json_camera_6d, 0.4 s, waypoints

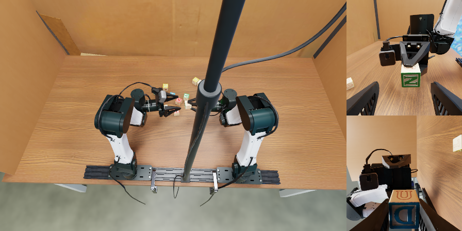R 79 -53 916, -99 -7 8, 3 54 84, 29. L 17 -60 904, 99 -12 6, 14 86 -50, 61. Camera 930, -1 -49 -87
{"right": {"position": [0.079, -0.053, 0.916], "rotation": [0.103, -0.841, 0.532, 0.028, 0.537, 0.843], "gripper": 0.029}, "left": {"position": [0.017, -0.060, 0.904], "rotation": [-0.013, -0.500, -0.866, 0.136, 0.857, -0.496], "gripper": 0.061}}

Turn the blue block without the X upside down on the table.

{"right": {"position": [0.083, -0.063, 0.906], "rotation": [0.126, -0.857, 0.500, 0.021, 0.507, 0.862], "gripper": 0.000}, "left": {"position": [0.017, -0.060, 0.904], "rotation": [-0.013, -0.501, -0.865, 0.136, 0.856, -0.498], "gripper": 0.060}}
